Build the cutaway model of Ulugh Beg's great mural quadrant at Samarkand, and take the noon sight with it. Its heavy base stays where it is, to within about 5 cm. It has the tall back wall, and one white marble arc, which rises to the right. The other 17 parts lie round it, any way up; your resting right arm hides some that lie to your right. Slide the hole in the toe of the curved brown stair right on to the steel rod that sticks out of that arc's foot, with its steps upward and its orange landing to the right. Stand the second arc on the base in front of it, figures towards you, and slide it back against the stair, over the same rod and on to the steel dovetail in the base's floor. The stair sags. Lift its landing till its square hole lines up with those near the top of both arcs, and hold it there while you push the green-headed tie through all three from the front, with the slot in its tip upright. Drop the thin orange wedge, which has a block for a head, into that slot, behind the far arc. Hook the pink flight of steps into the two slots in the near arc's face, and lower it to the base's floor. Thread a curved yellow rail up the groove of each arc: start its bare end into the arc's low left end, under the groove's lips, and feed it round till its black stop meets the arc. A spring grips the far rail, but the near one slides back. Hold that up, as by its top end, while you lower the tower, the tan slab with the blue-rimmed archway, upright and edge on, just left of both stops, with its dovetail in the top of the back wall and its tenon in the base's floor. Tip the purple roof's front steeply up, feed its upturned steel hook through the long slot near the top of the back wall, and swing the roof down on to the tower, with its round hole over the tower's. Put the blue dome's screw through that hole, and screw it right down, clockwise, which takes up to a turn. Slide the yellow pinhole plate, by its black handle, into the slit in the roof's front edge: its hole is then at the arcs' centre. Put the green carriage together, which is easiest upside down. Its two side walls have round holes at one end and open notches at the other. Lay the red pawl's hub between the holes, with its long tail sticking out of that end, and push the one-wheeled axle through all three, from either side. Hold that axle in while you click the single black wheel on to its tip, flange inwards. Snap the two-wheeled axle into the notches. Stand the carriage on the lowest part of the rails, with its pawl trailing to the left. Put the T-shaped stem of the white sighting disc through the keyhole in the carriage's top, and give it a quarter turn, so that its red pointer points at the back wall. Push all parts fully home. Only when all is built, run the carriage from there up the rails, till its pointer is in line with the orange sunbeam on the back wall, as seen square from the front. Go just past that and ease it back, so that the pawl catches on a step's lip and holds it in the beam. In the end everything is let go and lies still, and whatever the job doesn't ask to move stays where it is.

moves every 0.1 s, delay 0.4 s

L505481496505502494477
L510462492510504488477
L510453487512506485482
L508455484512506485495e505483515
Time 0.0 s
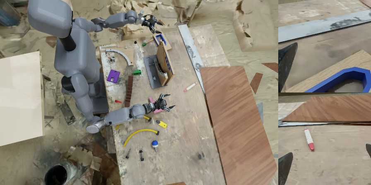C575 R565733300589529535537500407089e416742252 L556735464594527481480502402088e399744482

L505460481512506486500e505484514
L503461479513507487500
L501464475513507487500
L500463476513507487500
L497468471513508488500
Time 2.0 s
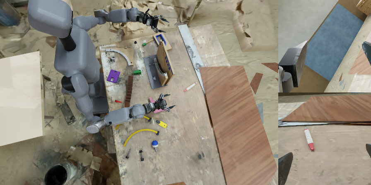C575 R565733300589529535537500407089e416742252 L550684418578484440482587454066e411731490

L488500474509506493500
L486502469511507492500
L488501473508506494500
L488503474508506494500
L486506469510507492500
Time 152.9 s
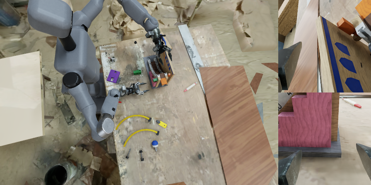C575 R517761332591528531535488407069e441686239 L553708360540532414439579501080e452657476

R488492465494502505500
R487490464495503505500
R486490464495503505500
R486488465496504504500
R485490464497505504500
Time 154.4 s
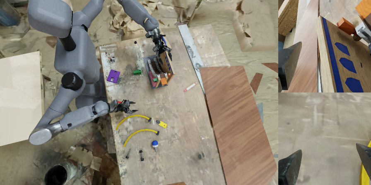C575 R492756287578561514532481407069e355689239 L553708360540532414439579501080e452657476

R482501482502505504500
R485501485503504502500
R486501488504504502500e488486511
R487502487503505502500e491486509
R489502490502504502500
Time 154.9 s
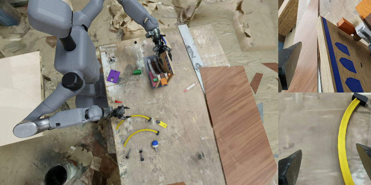C575 R481756276573567510522490403069e341682248 L553708360540532414439579501080e452657476

R491501492502503502500
R492500493502502502500
R493501493501502502500
R493501492501502501500
R493501493502502501500
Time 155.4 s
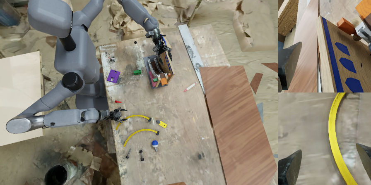C575 R476756273572569510517497401069e336678253 L553708360540532414439579501080e452657476

R495501494
R498500496
R499500498
R499501498
R499501498
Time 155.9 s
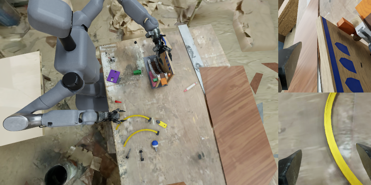C575 R473757270571570510514500401069e334677255 L553708360540532414439579501080e452657476

R499501498
R499501498
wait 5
R512508501500500500463
R524517503500500500463
R524516506500499500471
R520514506500498500490
R519513504e527503478
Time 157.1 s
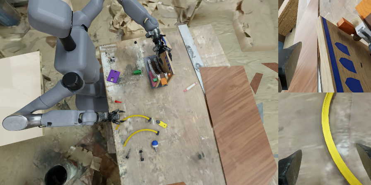C575 R474758269571570509513500401060e336678253 L553708360540532414439579501080e452657476

R517513504e527500480
R512512504
R509510503
R509507502
R508506502
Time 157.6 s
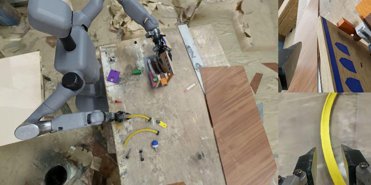C575 R484764271571570510515500401032e347682243 L553708360540532414439579501080e452657476

R506506502
R506506502
R506506501e512497493
R506505501e511497494
R502504501
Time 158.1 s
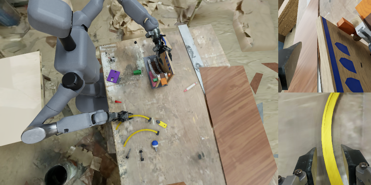C575 R488768272571570510515500401032e354683238 L553708360540532414439579501080e452657476

hold
hold
hold
R501500501500500500468
R500500501500500500468
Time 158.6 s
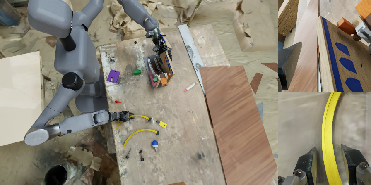C575 R490770272571570510515500401032e358683237 L553708360540532414439579501080e452657476

R500500500500500500478
R500500500500500500488
R500500500500500500488
R500500500500500500488
hold
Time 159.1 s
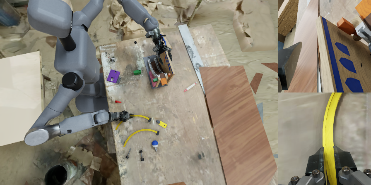C575 R490770272571570510515500401013e357683237 L553708360540532414439579501080e452657476

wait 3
R500492501 L485503498503503504477
R500484501 L470506496506505508477
R501480502500499499490 L468503496506505507482
R501486514499493498490 L470509493506506507494
R500493526497489498490 L470516490507507507500
R500497530497488499490 L471518489508506507500e503500497
R501497534498487499490 L472518489508506507500e504501496
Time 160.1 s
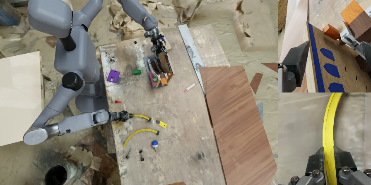C575 R490766272570570511515500401013e357683237 L544709359533540414433574509058e450655476

R503497534498486498490 L472519487507507507500
R503498534499487498490 L473521487507506506500
R502498533499487498490 L473522489508506506500
R502498535499486498490 L472524490508506507500
R502498534499487498490 L475523491508506506500
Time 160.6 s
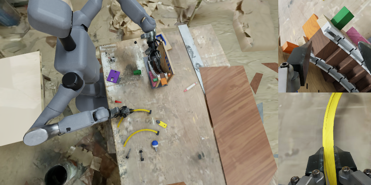C575 R490764286569569522535494407013e360681235 L530719354517555418426562526057e451652474

R502498533499487498490e517505493 L475525492509505506500
R500498533499486498490e517506494 L475526492509505507500e511503487
R501497531499487498490 L475525492509505507500e511505487
R502498530499487498490 L477525491508505506500
R501498530499486497490 L476525491509505506500
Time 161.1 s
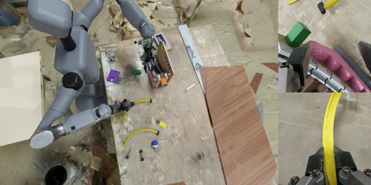C575 R490763301565567535555490417013e368681232 L517731348502567426423549542057e455651468

R500498528499487497490 L477525492509505506500
R499499526498487498490 L479526492509504506500
R499500523498488499490 L482524493508503505500
R500498519499490498490 L484521494507502504500e510509487
R500498516499492498490 L487517495506501504500e508511491
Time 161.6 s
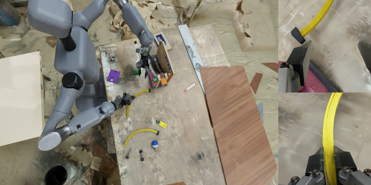C575 R490762315558565548572486432013e378682229 L504743344488577438423533556057e461652460

R500499511499495499490 L491510495503501503500
R500499510499495499490 L497503497
R500499511499494499490
R501499511499494499490
R501499509499494499490
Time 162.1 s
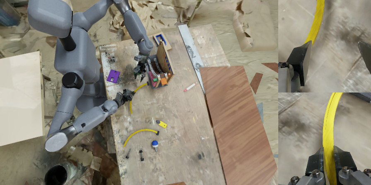C575 R489763324551566555581483445013e386682227 L496753341480583447424520561057e465654453

R501499508499495499490 Le501508505
R501498508499495498490 Le501509505
R500498509499495498490
R500499507500496499490
R501499504
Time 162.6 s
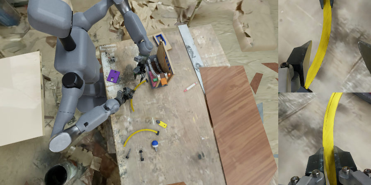C575 R489763328547566558586481453013e391682227 L496753341480583448424520562057e466655452

R501499501
R501498501
R501498501
R501498501
hold
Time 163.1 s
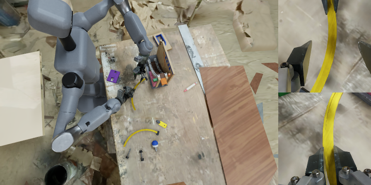C575 R488763330545566560588479457013e393682227 L496753341480583448424520561057e466657453

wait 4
L498510494500501500475
L497517489500501500475
L495519488500501500481
L497516492500501500494
L497513494e505516499
L497511494e504517501
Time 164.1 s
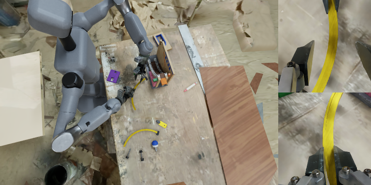C575 R489763330545566560588479458013e394682227 L496756339479583448424520562037e467658452

L497507493
L498505495
L498505495
L498506495
L498507495e503513500
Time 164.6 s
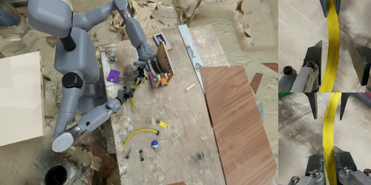C575 R489763330545566560588479458013e394682227 L495762336479583448425520563032e470664450

L499505498e502512502
L498501498
hold
hold
hold
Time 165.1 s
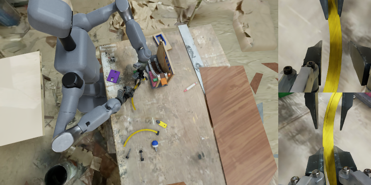C575 R489763330545566560588479458013e394682227 L494765334479583448425520563032e471667449

L500500500500500500468
L500500500500500500468
L500500500500500500478
L500500500500500500488
L500500500500500500488
L500500500500500500488
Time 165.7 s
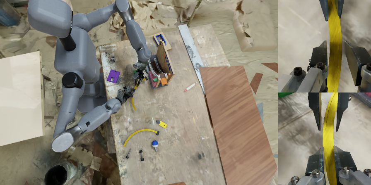C575 R489763330545566561588479458013e394682227 L494764334479583448425520562013e471668449

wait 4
R500500500500500500514
R500500500500500500514
R500500500500500500512
R500501500500500500505
hold
hold
hold
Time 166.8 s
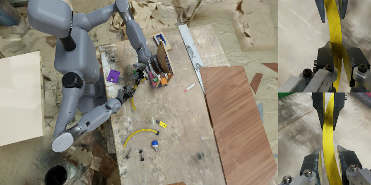C575 R489762330545566561588479458025e393682227 L494764334479583448425520562013e471668449

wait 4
R495494494
R491488489
R488478480501501501500
R487473474503501502500
R494468464508503505500
R501465458512505507500
R511463453513507506500
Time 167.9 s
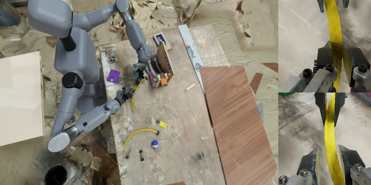C575 R485759327543566561589481458026e385683228 L494764334479583448425520562013e471668449

R513462455513508506500
R516463457514508505500e487514505
R517463458514509504500e492515504
R513478473508506501500
R506492488502502499500
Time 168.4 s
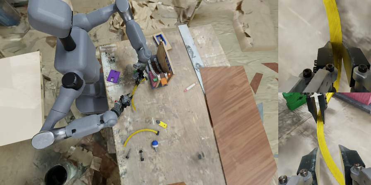C575 R484742309539558572587502451026e369685232 L494764334479583448425520562013e471668449

R500498499
hold
hold
hold
hold
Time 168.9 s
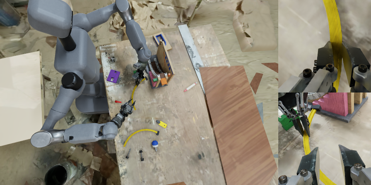C575 R488733298543550575583511445026e366688233 L494764334479583448425520562013e470667450

hold
R513485507503508500540 L506487520503502493490
R526471515507516500540 L512475540507504485490
R522471520507514498540 L514470541507504484490
R514478520506510498525 L507475532505504488490e482479523
R511482518506509499514 L505481530505503490490e483486522
R507488513504506500506 L504485519503502493490
R506490513505506500500 L504483519503503492490
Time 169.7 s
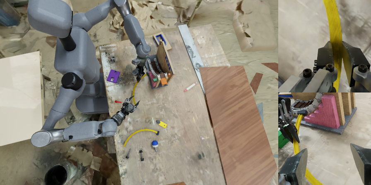C575 R496725303555544571573515433066e366690233 L498757345491588454431527567013e466660456

R508489515507508500500e501495499 L506482526505503490490
R507488519508509500500e502494499 L508479531506503489490
R503494514505505501500 L504486521504502493490
R503495515505504502500 L505487522504502493490
R507494515508507502500 L507485527505503491490
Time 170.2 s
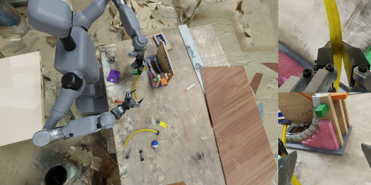C575 R502717309566536566562523425080e366693233 L502749359503592461439532572013e458652464

R506492519509507502500 L509480531506503489490e479492519
R503496515506504502500 L504486521504502493490e486497514
R503497515506503502500 L504486519504502493490
R506498515508505503500 L508484526506503490490
R506498518509506504500 L509481532506503489490
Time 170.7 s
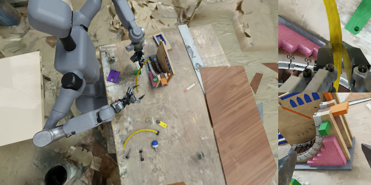C575 R505713315573530561551535422080e368692233 L505742372517594470447534578013e449645472

R503499514506503503500 L504488521504502493490
R503501516506502504500 L505489522505501493490
R507502516509504505500 L508487528507502491490
R507503521509503506500 L510483533507501490490
R504504515506502504500 L505489521505501494490e487503512
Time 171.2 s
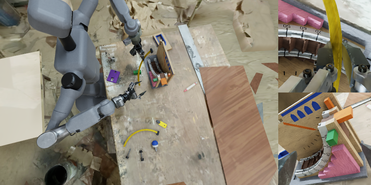C575 R508712322577526559543547423080e374691231 L509735384529593476455535582013e440642478

R504505518506501505500 L506490522505501493490e488505511
R507509521508501508500 L509487526506502491490
R508510526508500508500 L509485532508501490490
R506507517505500505500 L506490521505501494490
R506510520504499507500 L506491521505501494490
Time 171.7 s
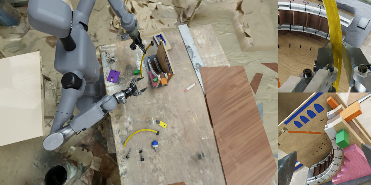C575 R512713328579524557533561428080e384689228 L513729397542590486462532587013e433641484

R509513526505499509500 L510488529508500492490
R510515532506498510500 L510486534509500491490
R506512522504498507500 L506491521505501494490e489507510
R506513523502497506500 L505493522505500494490e490510510
R507515529502496508500 L508491527508501492490
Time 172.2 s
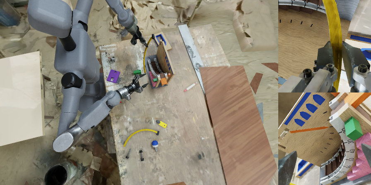C575 R516717339575527560524573437080e400684227 L518724411554584496467526591013e425642489

R508517535502495510500 L509490532509501492490
R506511523501497506500 L506494521506500495490
R505510523500496505500 L506495521506500495490
R505514529501495508500 L509493527509501493490
R507515536500495508500e545485521 L509493533510501492490
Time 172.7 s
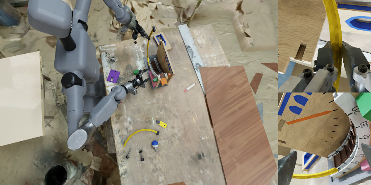C575 R520723352568534565515580443080e421678230 L523719425565575505472518594013e419645493

R505510524500496505500e531489515 L505497521506500495490e491511508
R504511524498496505500 L504504512505501497490e499509505
R506515528498495507500 L507508507506502496490
R505516536497494507500 L508512508507501496490
R505511523498496505500 L504511505504501498490
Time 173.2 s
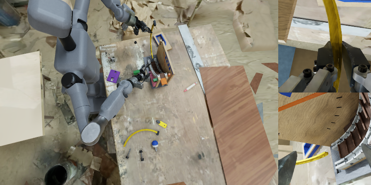C575 R523729365559540570510582444080e439673237 L527716438573567514473509596013e415648496

R503512524497496505500e523509516 L501506502
R505516528496495506500e527513520
R504516534496494507500
R505512523497496505500
R505510519497497504500
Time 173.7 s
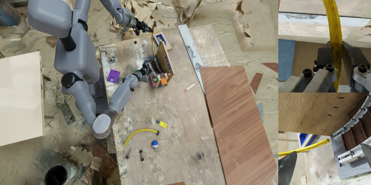C575 R526735377550549572505581441080e453670247 L530719441577561517476502597013e415650497

R504512516496497504500e515517514
R503511517496497503500e514521513
R503508514498498503500
R501507512498498502500
R501506509498499502500e506516507
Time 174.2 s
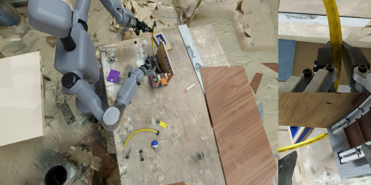C575 R529742389539558571503577436080e463674256 L530719441577561517476502597013e415650497

R500505508498499502500e505520505
R500504508499499502500
R500504508499498502500
R500505507
R501504505e502515504
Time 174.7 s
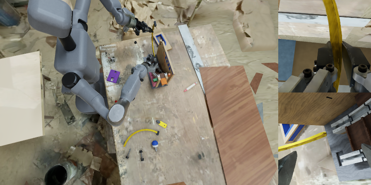C575 R530745394536562570502574433080e467680261 L530719441577561517476502597013e415650497

R500502502e501514501
R498501502
hold
hold
hold
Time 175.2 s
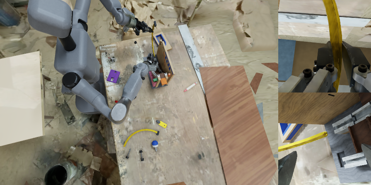C575 R531746397533563570502574432080e469684263 L530719441577561517476502597013e415651497

hold
L500503500499500499490
L500506500498500499490
L499507499497500499490
L500506499497501499490
L500507499497501499490
L499507500
L499503499
